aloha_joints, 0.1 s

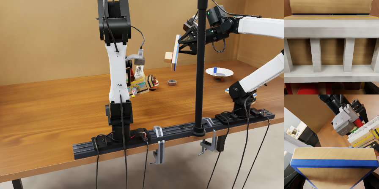R joints 17 47 46 -32 -59 17, 164 -44 293, 14 95 -28, 64 -31 -71, 63. L joints -9 91 72 -76 19 103, 239 151 145, -14 -32 -94, -92 38 0, 63. Camera -722 420 517, 87 -30 -40, -33 -95 -1
[-0.152, 1.580, 1.257, -1.332, 0.337, 1.794, 0.66, 0.295, 0.821, 0.801, -0.557, -1.033, 0.298, 0.66]

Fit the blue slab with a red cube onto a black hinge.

[-0.146, 1.575, 1.271, -1.342, 0.371, 1.803, 0.24, 0.323, 0.906, 0.766, -0.585, -1.109, 0.457, 0.24]
